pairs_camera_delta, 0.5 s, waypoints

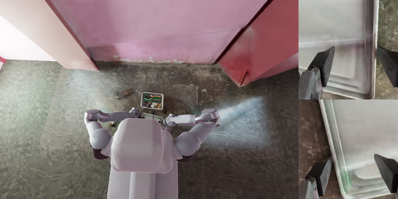R 134 269 1398, -23 26 94, -96 -22 -17, 61. L -72 235 1411, 24 33 91, -96 -9 28, 58. Camera 1433, -1 -30 -95

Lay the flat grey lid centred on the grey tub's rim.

R: position x=-10 y=-6 z=-14 rotation rx=+0.1 ry=-0.6 rz=+0.2 grip=-1 | L: position x=+7 y=+0 z=-15 rotation rx=-0.3 ry=+0.6 rz=-0.3 grip=-1
